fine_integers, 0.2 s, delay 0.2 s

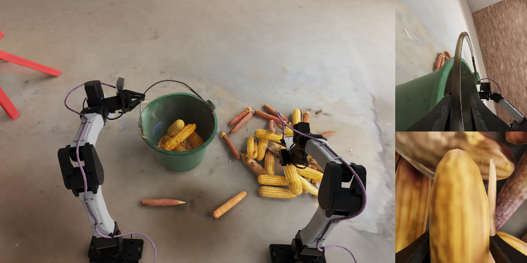R 372 -355 60, 17 2 -99, 10 -100 -1, 44. L 535 283 283, 47 -87 -15, -23 -28 93, 18. Camera -114 30 1004, 56 2 -83, 3 -100 0
37153,-35495,5978,-31104,-1501,-2611,4369,53484,28297,28284,17572,1344,6096,1811

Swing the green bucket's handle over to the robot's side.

37550,-31548,12796,-30542,-3716,-4357,3256,48141,24292,38236,17742,-4672,11910,1690
